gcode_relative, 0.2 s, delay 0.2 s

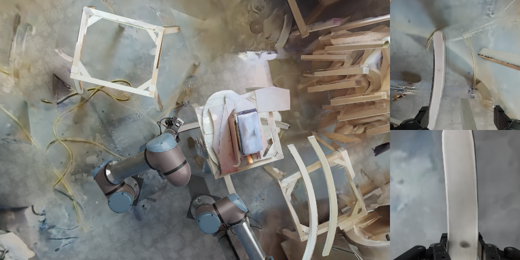R -92 -564 58, 24 -3 -97, -65 74 -18, 41. L 376 44 322, 15 -14 -98, 78 63 3, 88. Camera 612 158 2325, -11 -12 -99, 27 -96 8

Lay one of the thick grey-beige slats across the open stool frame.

T1 G91 G1 X-50.9 Y-28.5 Z0.0 A0.2 B0.8 C0.3 S1.3
T2 G91 G1 X0.6 Y-20.7 Z-48.3 A0.2 B-0.1 C-1.5 S87.6
